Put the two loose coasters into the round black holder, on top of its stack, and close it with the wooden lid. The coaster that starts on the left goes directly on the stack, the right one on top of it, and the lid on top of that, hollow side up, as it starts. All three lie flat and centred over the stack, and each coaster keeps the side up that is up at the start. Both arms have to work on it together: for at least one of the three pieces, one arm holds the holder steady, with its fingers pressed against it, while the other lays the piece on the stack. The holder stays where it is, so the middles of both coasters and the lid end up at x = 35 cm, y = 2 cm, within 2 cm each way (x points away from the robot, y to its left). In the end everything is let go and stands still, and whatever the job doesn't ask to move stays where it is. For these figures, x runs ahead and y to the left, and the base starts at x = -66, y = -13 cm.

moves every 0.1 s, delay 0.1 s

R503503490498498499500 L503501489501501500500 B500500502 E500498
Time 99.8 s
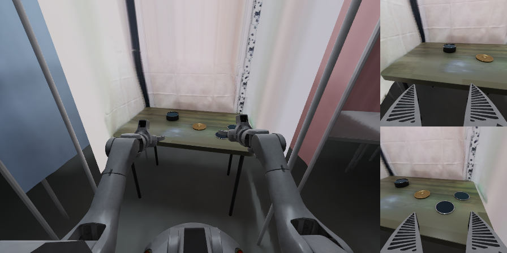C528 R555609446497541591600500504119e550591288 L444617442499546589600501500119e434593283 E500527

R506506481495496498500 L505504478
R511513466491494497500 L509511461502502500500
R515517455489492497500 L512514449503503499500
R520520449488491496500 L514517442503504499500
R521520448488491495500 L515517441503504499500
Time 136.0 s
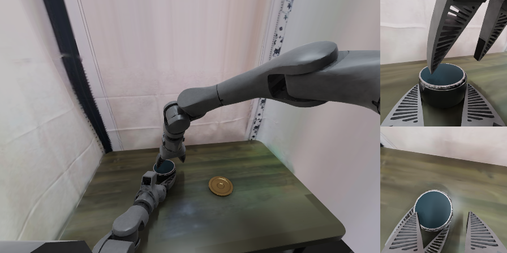C528 R479626394485591539594500534114e564520331 L465640393513531594599499486103e434598230 E500527

R556502493501506500505
R554503492501508501500
R553507488501511501500
R552508487501514501500e535493487
R550511484501515501500e530493487
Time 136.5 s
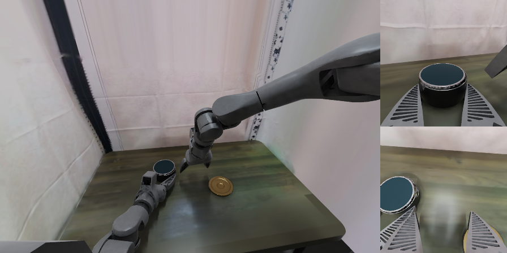C528 R504630389491591541598500522118e585517327 L465640393513531594599499486103e434598230 E500527

R548509484501515501500
R546510483500515501500
R546511484501515501500
R535509488501511500500e514493491
R524507490500508500500e505488496
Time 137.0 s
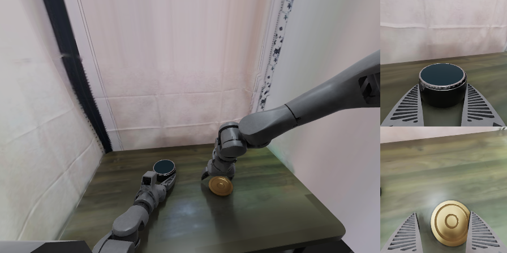C528 R531638378503591541600499494118e599516320 L465640393513531594599499486103e434598230 E500527

R508498500501503501500
R500498501
R499499501
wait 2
R498503501
R497508501
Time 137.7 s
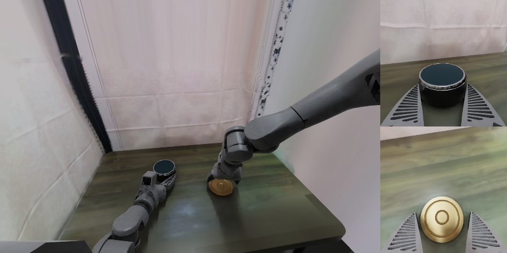C528 R533637378503591542600500492118e599514320 L465640393513531594599499486103e434598230 E500527

R497510501
R497511500e487494508
R498509500e486490508
R497503505
R498502504
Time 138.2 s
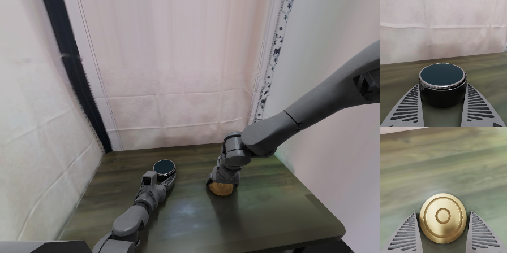C528 R532642378503591542600500492118e596513322 L465640393513531594599499486103e434598230 E500527

R500503501
R500503500
R500503500e495497502
R500502500501501500470e495497502
R499499502501501500470
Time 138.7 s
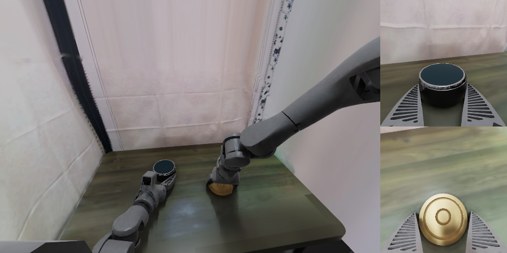C528 R532643379504590542600500491109e595512322 L465640393513531594599499486103e434598230 E500527

R499500500500500500481
R499500500500500500481
R499500500500500500481
R499489500
R499477501
R484468506501495500490
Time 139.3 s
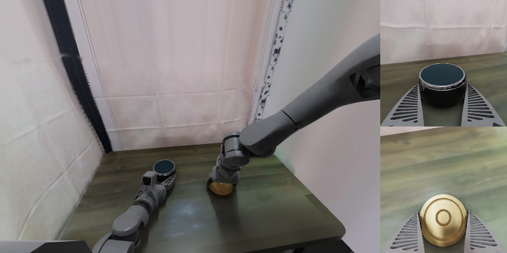C528 R532639378504591542600500491108e593510323 L465640393513531594599499486103e434598230 E500527

R471466511501490500490
R458475516500486500490
R449485520500483500490
R445491518500482500490
R445493516500482500490
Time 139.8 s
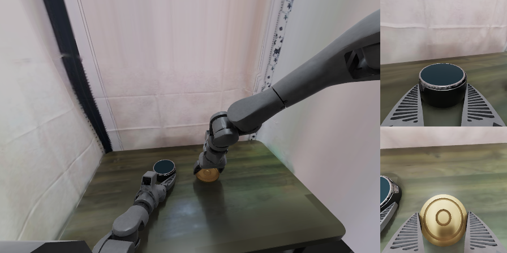C528 R511627386493590542599501515108e585505325 L465640393513531594599499486103e434598230 E500527

R445496515500486499490e468514513
R444498514500490499490e464521513
R446503511499493499490
R446504511499495499490
R443504510499496500490
